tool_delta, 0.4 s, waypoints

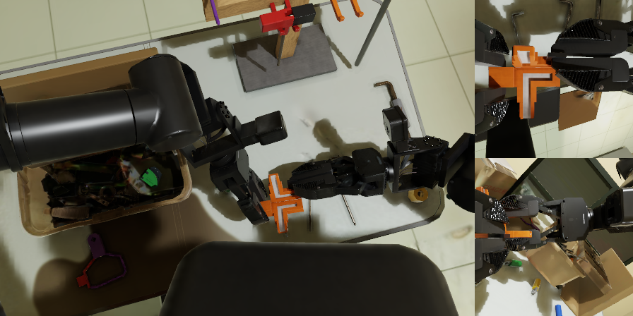R 119 700 117, -98 18 -12, 1 61 79, 5. L 50 729 69, 47 73 -49, 0 -56 -83, 26. Camera 780, 0 97 23, 100 0 0

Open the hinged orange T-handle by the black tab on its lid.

R498507500501500523495 L500500500500500500474
